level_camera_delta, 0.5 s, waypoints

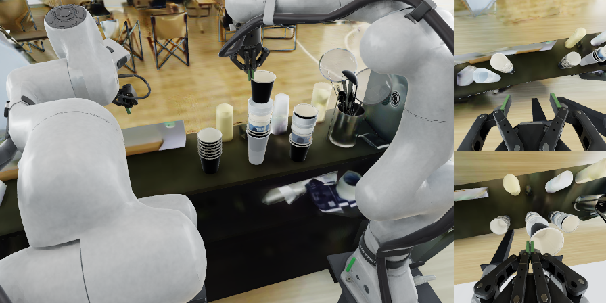R 81 515 1035, 9 100 1, 98 -9 18, 5. L -301 491 768, -8 88 48, 99 0 17, 91. Camera 1209, 1 63 78, 100 -1 0

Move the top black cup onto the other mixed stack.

R519479503500500500495
